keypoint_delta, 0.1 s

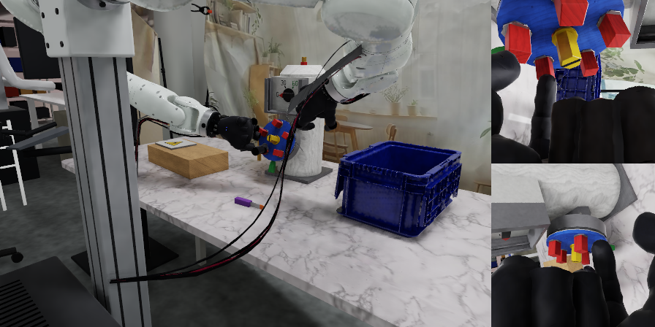R 192 162 881, 37 82 45, 77 1 -64, 27, tips -17 -138 197, -5 -168 191, -30 -138 94, -13 -136 83, 2 -128 80. L 39 243 990, 58 59 56, 78 -23 -58, 26, tips -33 150 185, -22 173 181, -29 139 86, -18 136 76, 1 130 70. Camera 371, 0 29 96, 100 0 0

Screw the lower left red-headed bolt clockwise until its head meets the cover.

R500500500497500503503500497t500500500i500500500 L486513508520474495517508480t501501500i500499500
